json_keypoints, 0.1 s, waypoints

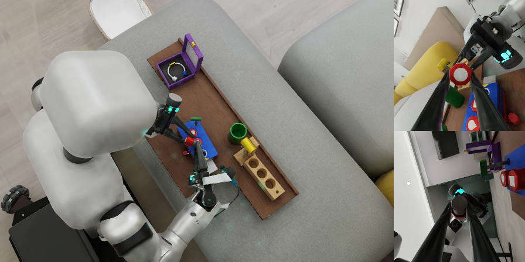R 243 -59 172, 37 92 11, -22 20 -96, 19. L 228 -25 180, 32 -94 8, -70 -30 -65, 27. Camera 101 -280 1145, 16 26 -95, 85 -53 0
{"right": {"points": [197.8, -169.8, 158.3, 246.9, -63.3, 190.5, 238.4, -55.3, 152.8]}, "left": {"points": [189.4, 88.5, 170.0, 211.5, -31.7, 164.5, 244.5, -17.8, 195.3]}}

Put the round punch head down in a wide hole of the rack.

{"right": {"points": [198.5, -170.1, 157.3, 244.4, -61.4, 181.1, 240.3, -57.3, 161.9]}, "left": {"points": [189.9, 88.8, 169.9, 207.7, -33.0, 160.8, 248.5, -16.0, 198.7]}}
